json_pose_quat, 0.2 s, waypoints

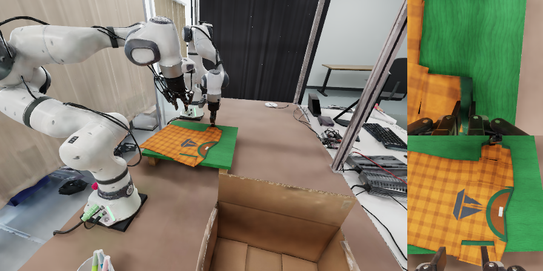R 166 -219 371, 0 35 -93, 100 0 0, 44. L 245 135 129, 0 1 -100, -5 100 1, 12. Camera 456 -922 649, -22 84 -49, 97 25 0
{"right": {"position": [0.166, -0.219, 0.371], "rotation": [0.129, -0.695, -0.696, -0.126], "gripper": 0.044}, "left": {"position": [0.245, 0.135, 0.129], "rotation": [0.000, -0.027, 1.000, 0.005], "gripper": 0.012}}

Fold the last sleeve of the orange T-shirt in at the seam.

{"right": {"position": [0.167, -0.219, 0.370], "rotation": [0.126, -0.694, -0.698, -0.124]}, "left": {"position": [0.254, 0.205, 0.134], "rotation": [-0.002, -0.057, 0.998, 0.000], "gripper": 0.001}}
